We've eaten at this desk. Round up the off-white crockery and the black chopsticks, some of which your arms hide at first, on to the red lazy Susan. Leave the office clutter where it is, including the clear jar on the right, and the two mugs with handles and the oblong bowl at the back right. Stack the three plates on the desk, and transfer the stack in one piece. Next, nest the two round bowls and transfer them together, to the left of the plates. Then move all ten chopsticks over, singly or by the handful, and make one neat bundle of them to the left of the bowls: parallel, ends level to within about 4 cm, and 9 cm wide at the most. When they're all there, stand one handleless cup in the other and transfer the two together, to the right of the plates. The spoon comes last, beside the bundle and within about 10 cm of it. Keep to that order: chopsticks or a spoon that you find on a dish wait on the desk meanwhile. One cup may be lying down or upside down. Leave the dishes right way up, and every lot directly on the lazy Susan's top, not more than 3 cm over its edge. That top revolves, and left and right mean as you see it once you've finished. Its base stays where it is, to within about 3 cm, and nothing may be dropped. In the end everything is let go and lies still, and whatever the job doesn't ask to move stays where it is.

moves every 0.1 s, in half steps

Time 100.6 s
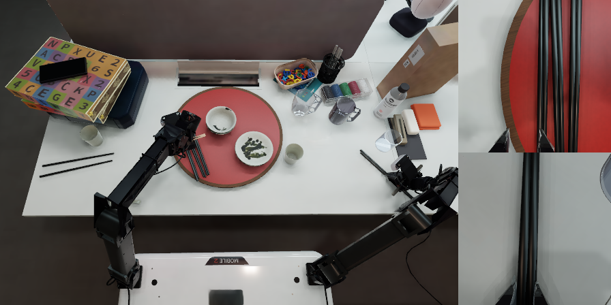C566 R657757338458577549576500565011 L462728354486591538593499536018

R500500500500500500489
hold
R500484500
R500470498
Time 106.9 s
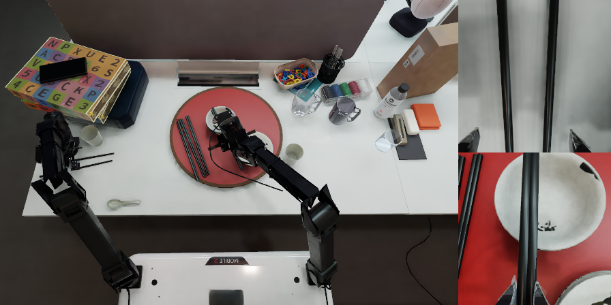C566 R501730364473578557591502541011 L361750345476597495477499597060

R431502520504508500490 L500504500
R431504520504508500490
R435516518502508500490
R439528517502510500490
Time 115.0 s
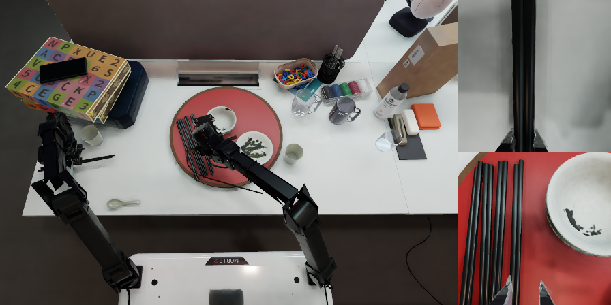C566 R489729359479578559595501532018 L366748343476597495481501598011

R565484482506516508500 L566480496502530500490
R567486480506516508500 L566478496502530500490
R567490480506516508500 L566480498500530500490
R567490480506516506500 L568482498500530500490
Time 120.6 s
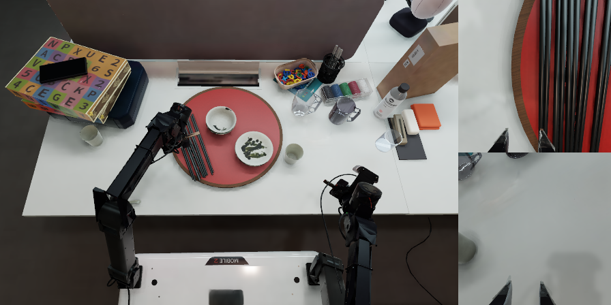C566 R598722319517567572586525456018 L458728353491597523593500537019

L502496496
L502496498
L500498498
hold
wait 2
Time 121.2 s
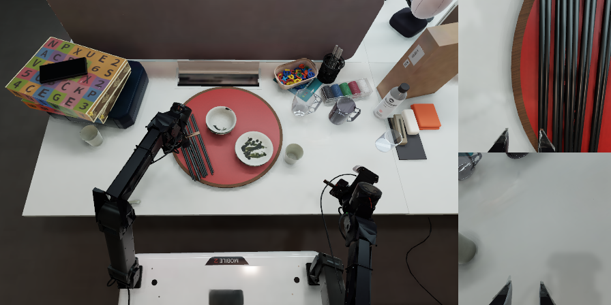C566 R598722319517567572586525456018 L458728353491597523593499537019

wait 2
L498520508500502500494
L495538518500502500494
L492556532500500500492
L490568537500500500495
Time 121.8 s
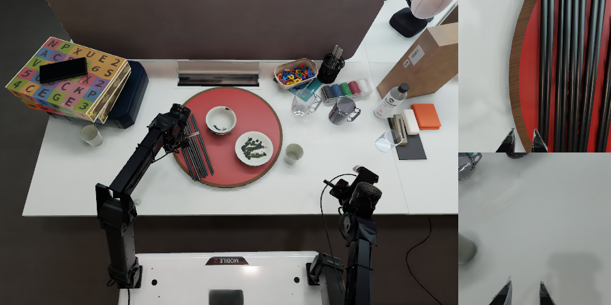C566 R598722319517567572586525456018 L457735355491597523593499538009

L490570535
L492566534
L497558526502502500493
L499552516502502500493
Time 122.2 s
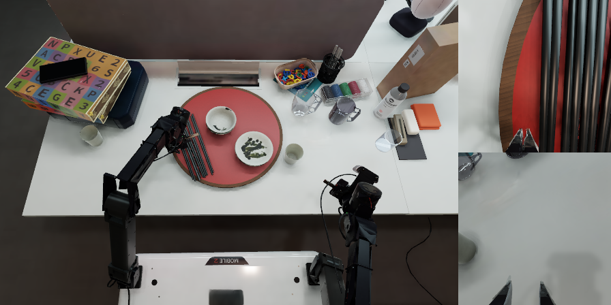C566 R598722319517567572586525456018 L456746360491597523592500538000

L499540510
L502532508
L506520508
L512512509
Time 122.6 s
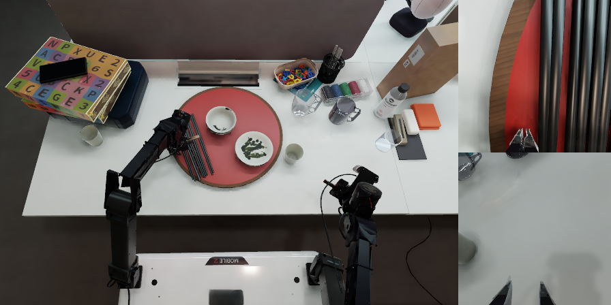C566 R598722319517567572586525456018 L456751361491597523593499538000

L518508509
L522504509
L520506509
L518506509
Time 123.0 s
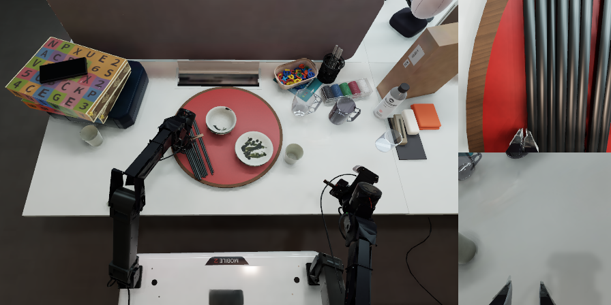C566 R598722319517567572586525456018 L460751362492597524593499537000

L510502505
L504498502
L498480496
L494464492
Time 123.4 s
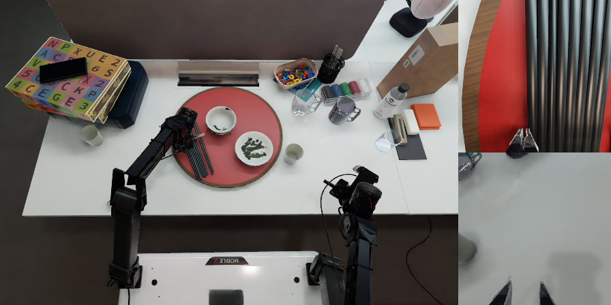C566 R598722319517567572586525456018 L460749362491597523593500537000

L491438479
L489416473
L490416469
L492426469
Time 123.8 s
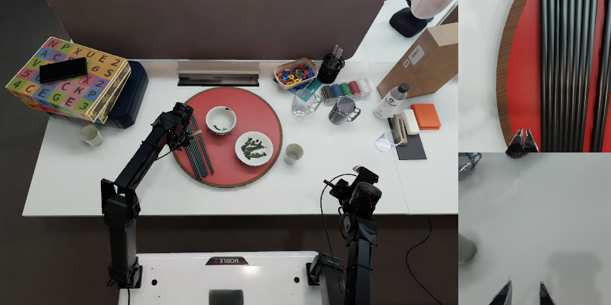C566 R598722319517567572586525456018 L459734358492597524593499537000

L493460480
L496486492
hold
hold
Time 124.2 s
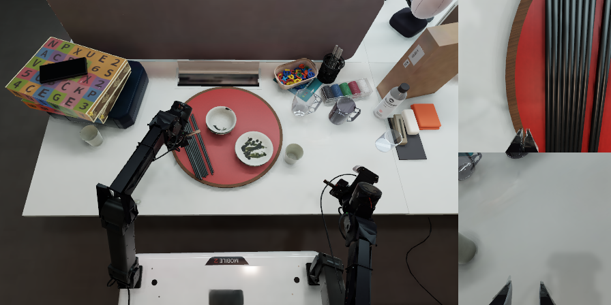C566 R598722319517567572586525456018 L459730356492597523593499537000

hold
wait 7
L478502501506504502514
L458502502512506503507
L436498506522506505510
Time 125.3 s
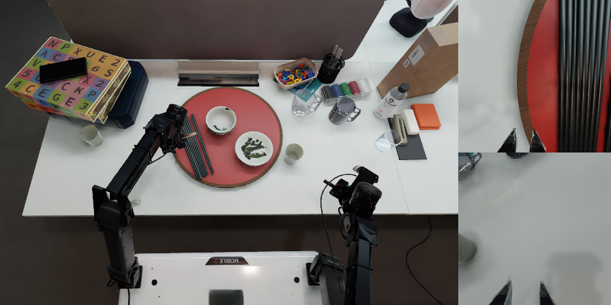C566 R598722319517567572586525456018 L453732355490596526593500536009

L429492512528508506506
L429492514528510506517
L429492514528512506513
L429494512530512506519
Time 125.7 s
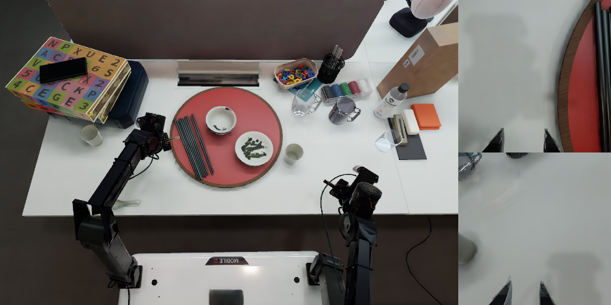C566 R598722319517567572586525456018 L439733355488591541595498532028

L431494512530512504513
L433492514530514504519
L433490514530514506513
L433490514530514506519
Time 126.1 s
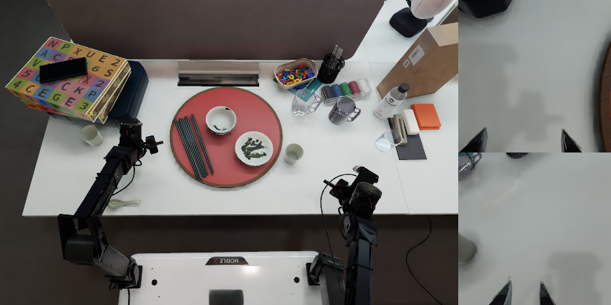C566 R598722319517567572586525456018 L424734356488583555596496527052

L433490514530514506513
L433488514530514506519
L433488512530514506514
L433488512530514506518
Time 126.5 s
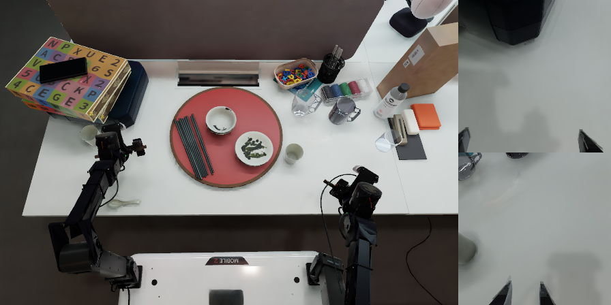C566 R598722319517567572586525456018 L410735356489573567598495521077

L433488512530514506512
L433486512532514508509
L433486512532514508500
L437490511530516508500
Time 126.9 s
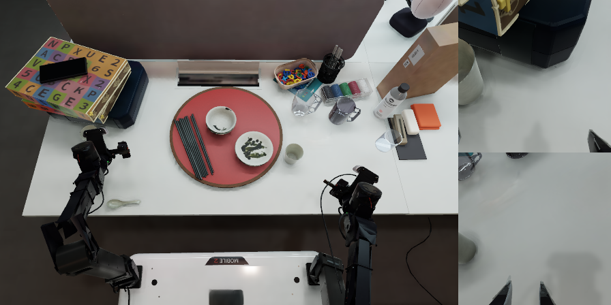C566 R598722319517567572586525456018 L396734357490561579599495516087

L439490509528516508500
L447490509526514507500
L453490509524512507500
L462490508522512507500
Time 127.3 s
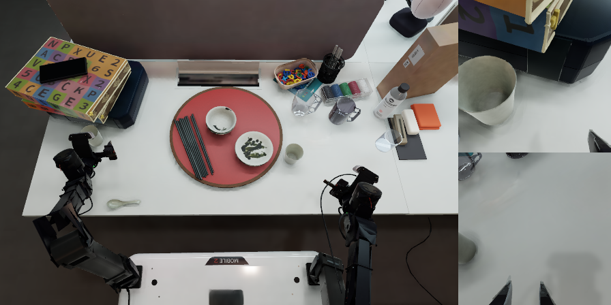C566 R598722319517567572586525456018 L384735358493550586599496511088

L466490506520512505500
L470498504518510505500
L476504505516510505500
L480504505514508507500
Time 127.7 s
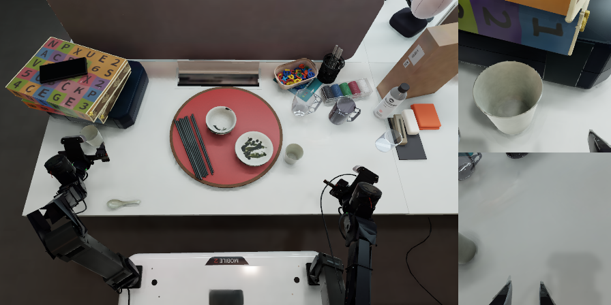C566 R598722319517567572586525456018 L378737359495544590600496508088

L484502503512508505500
L488498503512508505500
L490498503510506505500
L492496506510506505500
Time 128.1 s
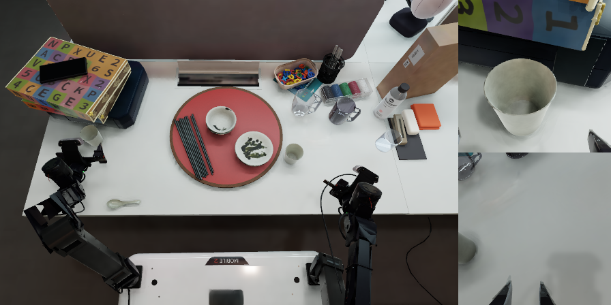C566 R598722319517567572586525456018 L375739359496540592600497506088

L490496503510506505500
L490496503510506505500
L494494504508506504500
L500492504506506504500
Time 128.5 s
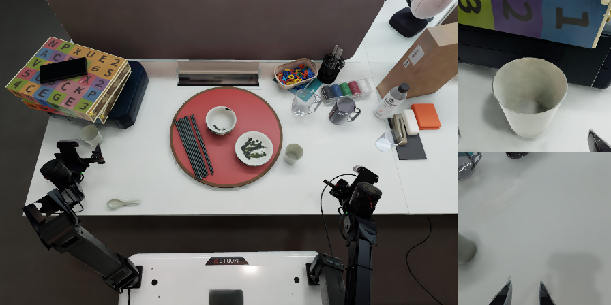C566 R598722319517567572586525456018 L373740359496538592600498505088

L502490502506506504500
L504490502506504502500
L504490502506504502500
L504492500504504502500
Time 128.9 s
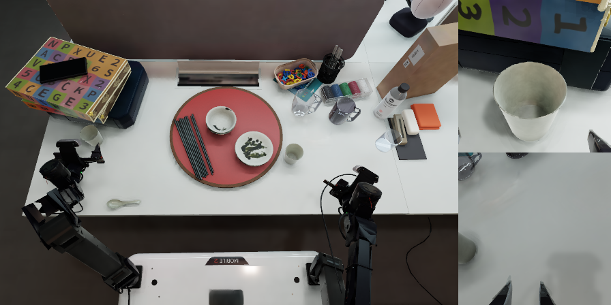C566 R598722319517567572586525456018 L373739359497536593600499504088

L504496500
hold
hold
hold
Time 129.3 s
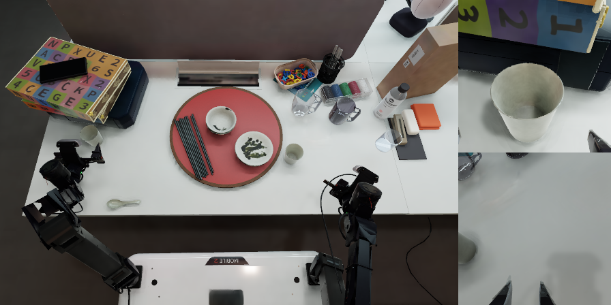C566 R598722319517567572586525456018 L373739359498536593600499503088

L499504514
L499508526
L498510538
L496512544
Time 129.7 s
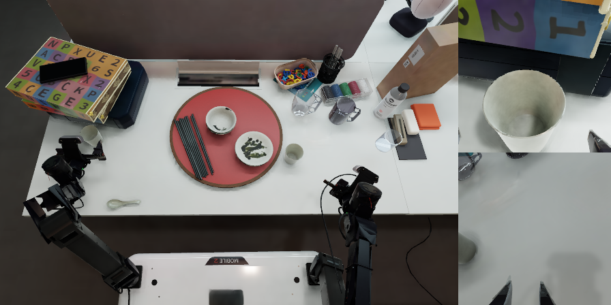C566 R598722319517567572586525456018 L373741365499535593600500501088

L496512544
L498514540
L496510534
L496510530
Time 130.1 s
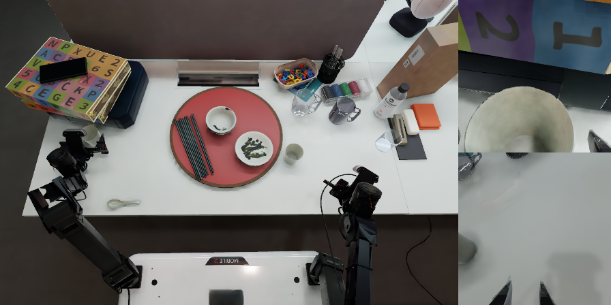C566 R598722319517567572586525456018 L373743372499535594600500501088

L497506518
L498504508
L496500502500498500460
L498500502500498500460
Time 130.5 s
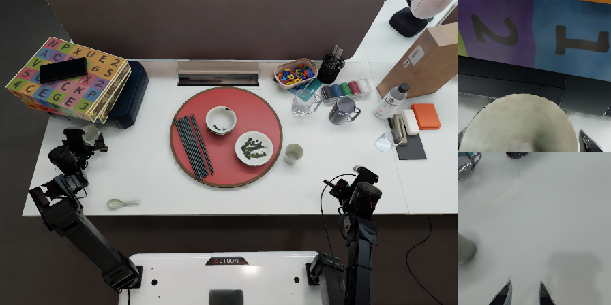C566 R598722319517567572586525456018 L373743373499535594600500501070

L498500502500498500460
L498500502500498500460
L498500502500498500460
L498500500500498500460
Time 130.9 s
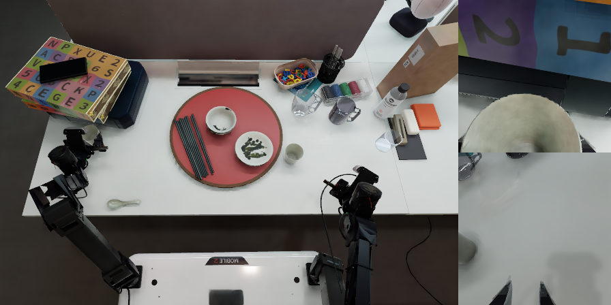C566 R598722319517567572586525456018 L373743373498535594600500502066

L499498488
L499496476
L500492468
L502490466
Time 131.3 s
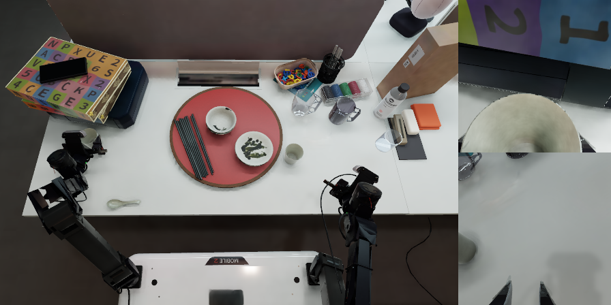C566 R598722319517567572586525456018 L372743369497536593600499504066

L504488470
L503486474
L503484480
L505484484
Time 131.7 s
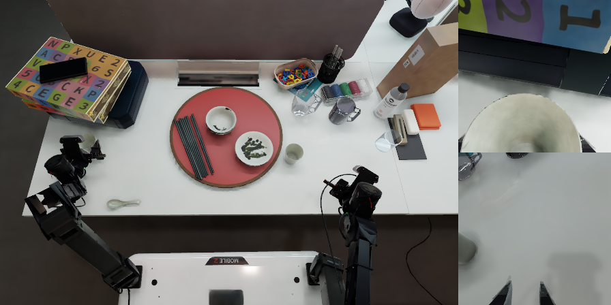C566 R598722319517567572586525456018 L372743365496537593600499504066

L505484486
L505484484
L503486490
L502486492
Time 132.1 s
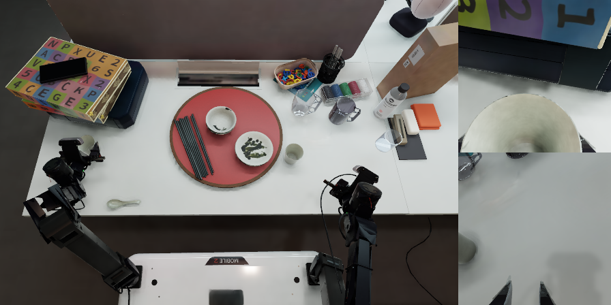C566 R598722319517567572586525456018 L373742362496537593600499504066

L505486488
L505486490
L504486492
L504486492
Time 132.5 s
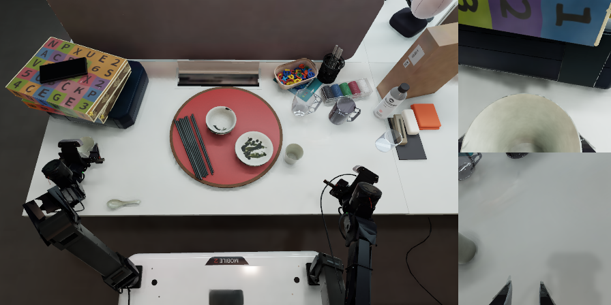C566 R598722319517567572586525456018 L373741360496536593600499504066

L502488494
L502488498
L504488500
L504490500
L504490500
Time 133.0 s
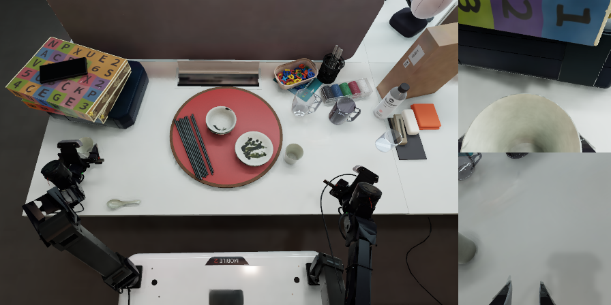C566 R598722319517567572586525456018 L373741360497536593600499504066

L504490500
L502492500
L502496500
hold
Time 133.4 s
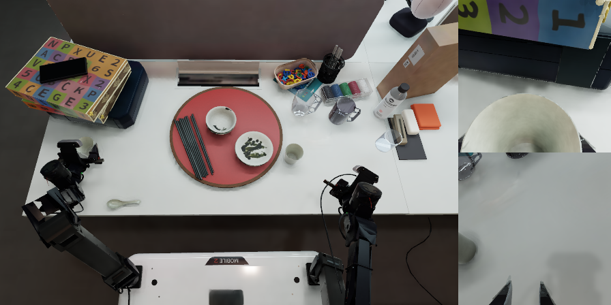C566 R598722319517567572586525456018 L373740360498536593600499503066

hold
hold
R480496493500492494514 L520490499500502500490
R461492484499482490514 L542484498500506500490
R449492475495474486533 L560484501500506500490
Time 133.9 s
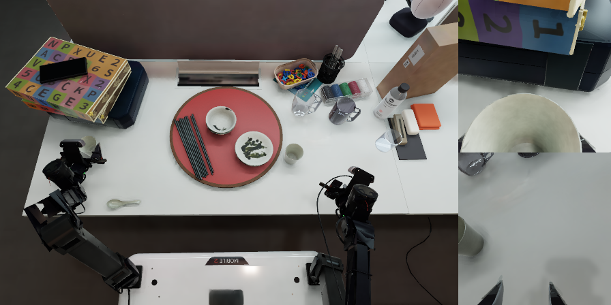C566 R593720318514566574590522463037 L378738359500535594600500500066

R446494471491470483526 L570494500498506500490
R447494473491472485533 L570496498498506500490
R453492477493476486521 L568492500500506500490
R461492480495480488520 L568490502500506500490
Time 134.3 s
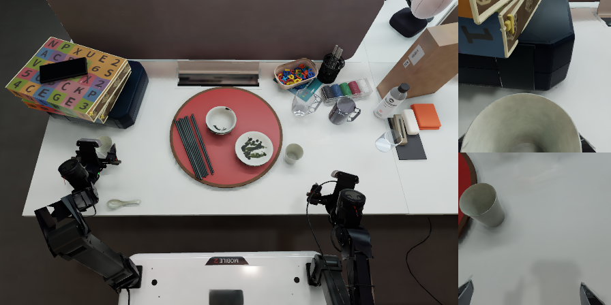C566 R583718314506568574597513480077 L393736359506535593600501493066

R469494482495482488511 L570492500500504498490
R475494485495486490507 L570494500500504498490
R477494487496488492500 L570494500500504498490
R481494489496490492500 L568492500500504500490
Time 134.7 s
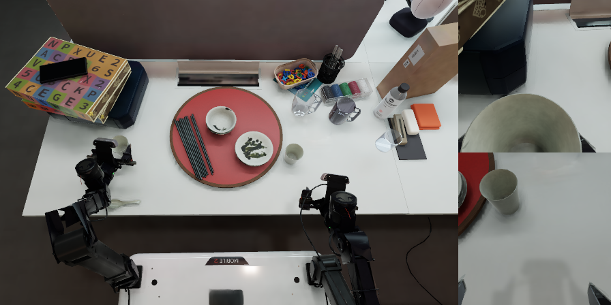C566 R577717311502569572599508490086 L408734359512535593599500487066

R485496489498490494500 L568492500500504500490
R486496491498492494500 L568492502500506498490
R488496491498492494500 L568494502498506498490
R490496493498494494500 L568494500498504498490
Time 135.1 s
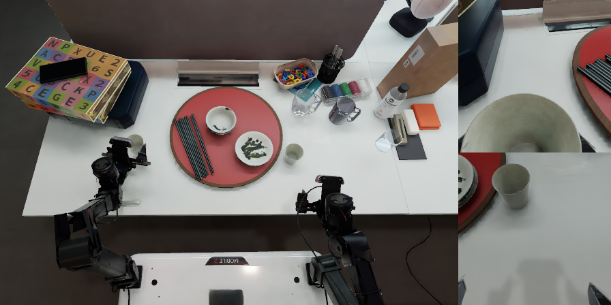C566 R574717310500569572600505496086 L422732359518535592598501481066

R490496493498494496500 L568496498498504498490
R488496493498494496500 L568498498498504498490
R488496493498494496500 L568496500498504500490
R490496493498496496500 L568496500498504500490
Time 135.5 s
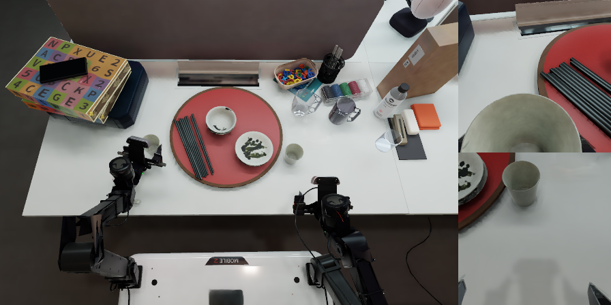C566 R572716309498570571600503501086 L437731358523535591597501475066

R492498494498496496500 L568496500498504500490
R498498496 L568494502498504498490
L568492502498504498490
L568492502498502500490
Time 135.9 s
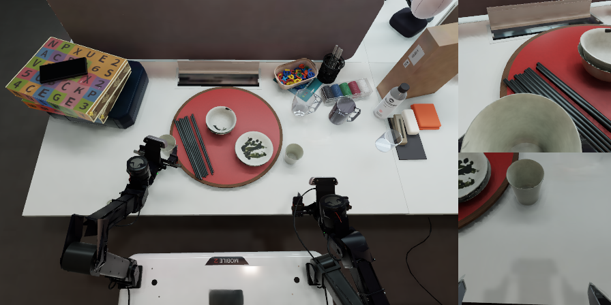C566 R571716308497570571600502502086 L452729358529535589595501469066

L568494502498502500490
L568494502498504500490
L566496502498504498490
L568498502498504500490
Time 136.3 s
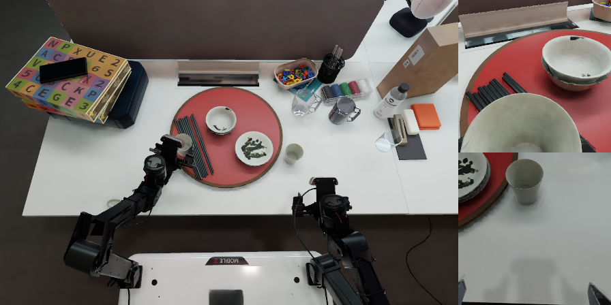C566 R571716308497570571600501502086 L464727357533534588593501464066

L568498502498504500490
L568496502498504500490
L568498502496504500490
L570498502496504500490
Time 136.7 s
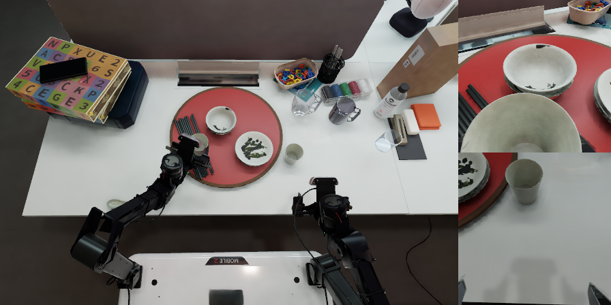C566 R571716308498570571600501502086 L481725357539534585591501458066

L570498502498504500490
L570498502498504500490
L570498502498504500490
L570496502498504500490
